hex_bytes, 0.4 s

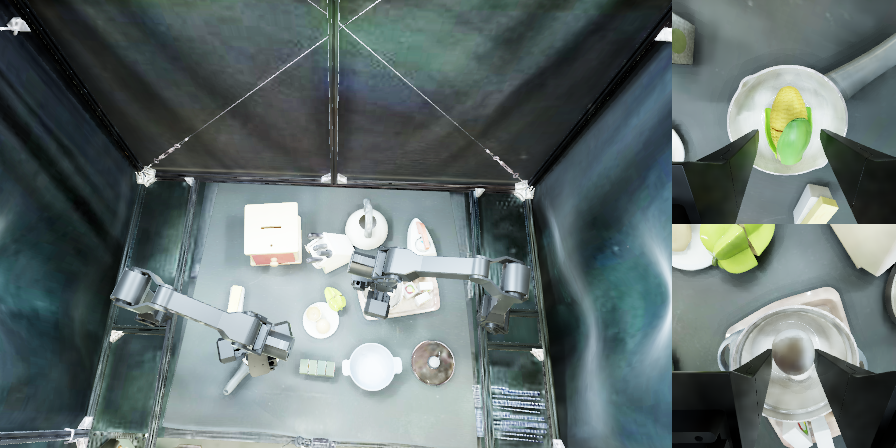R 118 1264 332, -10 99 3, 25 -1 97, 36. L -201 1278 181, -2 100 1, -97 -2 -26, 56. Camera 1329, 0 92 38, 100 0 0

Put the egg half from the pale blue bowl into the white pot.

7F87FD91B800800800A3A7F380A6E18008008005B1
